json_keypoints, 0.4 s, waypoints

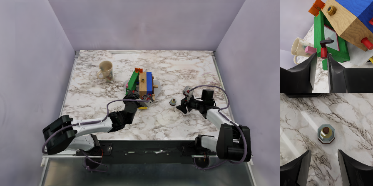R 269 -220 55, 52 69 -51, 80 -61 0, 53. L 278 82 177, 95 -25 -16, -28 -61 -74, 19. Camera -162 46 951, 50 -1 -87, -1 -100 1
{"right": {"points": [205.9, -302.7, 116.3, 239.5, -198.4, 55.4, 297.7, -242.6, 55.6]}, "left": {"points": [163.5, 112.2, 196.1, 272.4, 69.8, 162.5, 283.6, 93.9, 191.6]}}

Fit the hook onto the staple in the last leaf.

{"right": {"points": [206.1, -302.7, 116.5, 239.5, -198.2, 55.6, 298.1, -242.7, 55.8]}, "left": {"points": [171.0, 125.4, 204.2, 276.9, 76.0, 170.3, 290.6, 104.8, 195.1]}}
